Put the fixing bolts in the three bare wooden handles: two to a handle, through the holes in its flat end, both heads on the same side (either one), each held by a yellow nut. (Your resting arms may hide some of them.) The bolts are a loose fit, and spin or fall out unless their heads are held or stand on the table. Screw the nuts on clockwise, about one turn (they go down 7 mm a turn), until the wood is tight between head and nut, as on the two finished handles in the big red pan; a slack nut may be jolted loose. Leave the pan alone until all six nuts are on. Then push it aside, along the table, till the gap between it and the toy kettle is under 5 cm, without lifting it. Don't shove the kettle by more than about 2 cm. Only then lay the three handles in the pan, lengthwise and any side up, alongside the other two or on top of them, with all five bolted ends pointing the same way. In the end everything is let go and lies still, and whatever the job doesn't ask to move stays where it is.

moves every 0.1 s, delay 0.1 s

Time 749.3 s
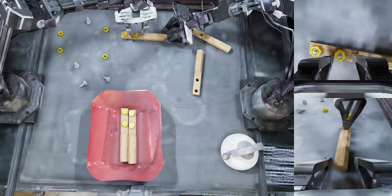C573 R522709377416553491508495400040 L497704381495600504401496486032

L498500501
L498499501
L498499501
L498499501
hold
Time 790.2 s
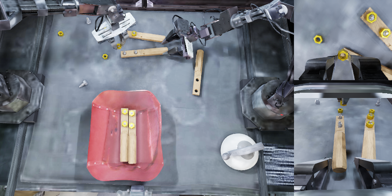C573 R521708363416553491509497400040 L479696362494600500415495447018

R500503495
R500503495
R500502496
R500502497
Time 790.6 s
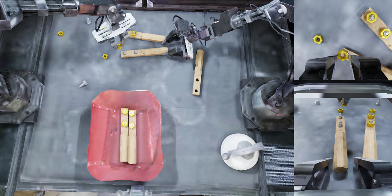C573 R521708362416553490509496400040 L479696362494600500415495447018

R500501498
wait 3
L504501498501500499490
L509501496
L513503493501500498490
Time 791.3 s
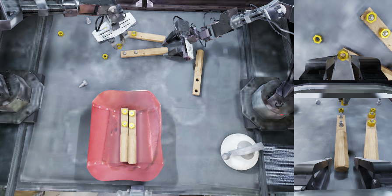C573 R521709362416553490509495401040 L480696362494600500416495447018

L516505491
L511507493
L505508496
L501506499
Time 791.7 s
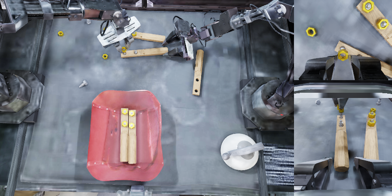C573 R521709361416553490509495401040 L484697360496600501415497447018

L499503500
hold
hold
hold
hold
L499502499
hold
L499502499
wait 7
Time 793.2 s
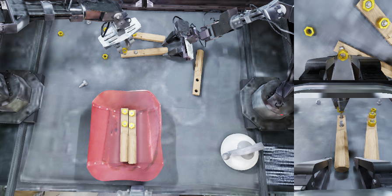C573 R521709361416553490509495401040 L484699359496600501415497447018

L499503499
L498505499499501501490
L499507500499493502490
L499507500499486502490
L500504501500469501490
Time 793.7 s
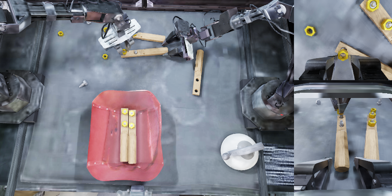C573 R521709361416553490509495401040 L483701359495600500418495442018

L501503502500456501490
L500504502500450501490
L499504502500448502490
L498506501500448502490
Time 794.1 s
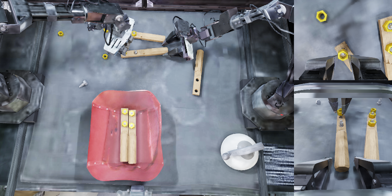C573 R521709361416553490509495401040 L482702359495600496461495408018

L498504501500448502490
L499503501501457501490
L499503501500465501490
L499503500500481501490
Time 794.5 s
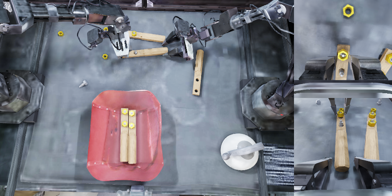C573 R521709361416553490509495401040 L481702358497600494522494403018

L498503500500493501490
L499503500
L499503499
L499503500
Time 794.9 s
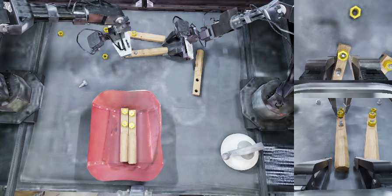C573 R521709361416553490509495401040 L481702358497600494532495406018

L499503500
L499503500
L499503500
L499503500
L499503500
L499503500
L498504499
L499503500
L498504499499510501490
L498504500499520501490
L498505499500538501490
L497506499500551501490
L497506498500558501490
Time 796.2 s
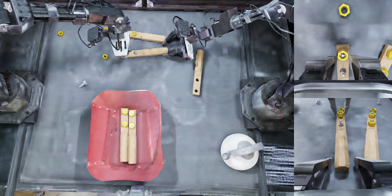C573 R521709361416553490509495401040 L481702359495600496499495400018

L496507497500559502490
L496507497499559502490
L496507498500559502490
L495507498500559502490
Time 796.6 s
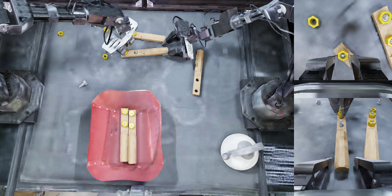C573 R521709361416553490509495401040 L484703360494600501431497428018

L494508498500559502490
L494508499500559502490
L494508498500559502490
L493509498500559502490
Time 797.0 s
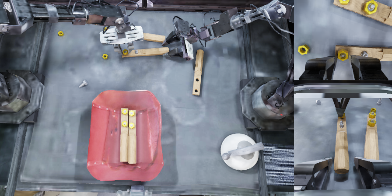C573 R521709361416553490509495401040 L486703359498600507400498496018

L493509498499559502490
L493509498499559503490
L492510499500559503490
L492510500500559503490
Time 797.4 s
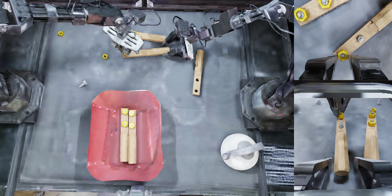C573 R521709361416553490509495401040 L487703357504600508426497567018

L492510501500558503490
L493510501500558503490
L493509501500558502490
L493510501499558503490
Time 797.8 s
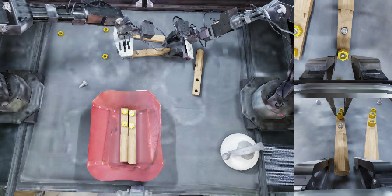C573 R521709361416553490509495401040 L486703355509599506493494600018

L493510501499558503490
L494510500499558503490
L494510500499558503490
L494510501499557503490
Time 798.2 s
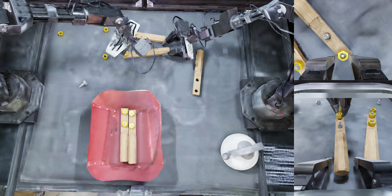C573 R521709361416553490509495401040 L484703354511599500572492569018

L495510501499557503490
L495510500499558503490
L495511499499558503490
L495510500499558503490
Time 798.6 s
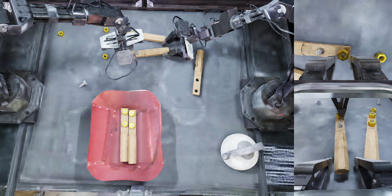C573 R521709361416553490509495401040 L482703355509600495599492510018

L495510500499558503490
L495510499499558503490
L494510499499558503490
L494510500499547504490
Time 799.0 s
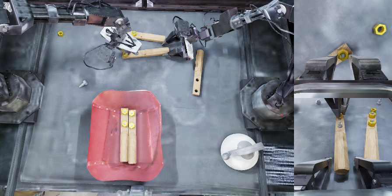C573 R521709361416553490509495401040 L482703356504600493579492439018

L493510500499536504490
L493510500499519503490
L493509501499508503490
L493510501499502503490
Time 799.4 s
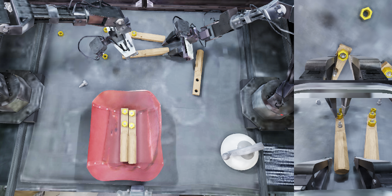C573 R521709361416553490509495401040 L482703357501600493549493413018

L493510501499500503490
L493509501
L493510501499500503490
L493510501499500503490
L493509501
L493509501499500503490
L493510501499500503490
L493509501499500503490
L493509501499500503490
L493509501499500503490
L494508501499500503490
L494505501499499503490
L495503501499499503490
L496501501499498503490
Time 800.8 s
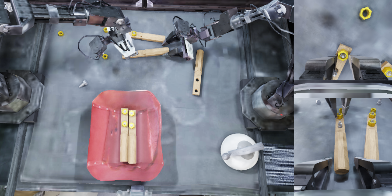C573 R521709361416553490509495401040 L482703357500600493548494413018

L497500500499498503490
L497498500499498502490
L499498501
L500498501
